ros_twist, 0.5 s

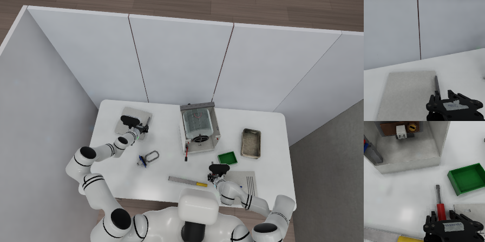R 282 -143 19, 40 5 -92, 11 -99 -1, 37. L 513 286 93, 63 -11 -77, -17 -99 0, 26. Camera 34 44 1269, 41 2 -91, 9 -100 2

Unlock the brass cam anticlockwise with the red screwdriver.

right_twist: {linear: {x: 0.000, y: 0.001, z: -0.001}, angular: {x: 0.00, y: 0.00, z: 0.00}}
right_gripper: {position: 0.000}
left_twist: {linear: {x: 0.000, y: 0.000, z: 0.000}, angular: {x: 0.00, y: 0.00, z: 0.00}}
left_gripper: {position: 0.026}
